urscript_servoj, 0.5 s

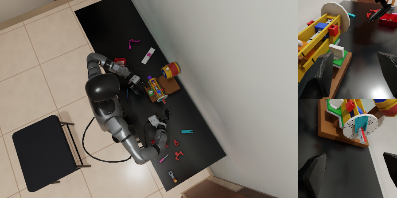R joints -35 -81 65 5 17 -46 5, 262 -135 112, 46 80 -38, 75 -13 65, 79. L joints -16 74 -41 -28 -47 -2 -17, 224 38 111, 38 -88 -30, -92 -39 0, 60. Camera 87 -322 1257, 12 25 -96, 90 -44 0
servoj([-0.6062, -1.4062, 1.1394, 0.0901, 0.3032, -0.7965, 0.0879]) # right
rq_move(4) # right
servoj([-0.2772, 1.2841, -0.7103, -0.4946, -0.8219, -0.0355, -0.2885]) # left
rq_move(64) # left

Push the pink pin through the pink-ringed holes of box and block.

servoj([-0.4774, -1.4882, 1.1690, 0.0842, 0.3633, -0.8630, -0.0090]) # right
rq_move(0) # right
servoj([-0.2763, 1.2851, -0.7101, -0.4960, -0.8219, -0.0355, -0.2885]) # left
rq_move(63) # left
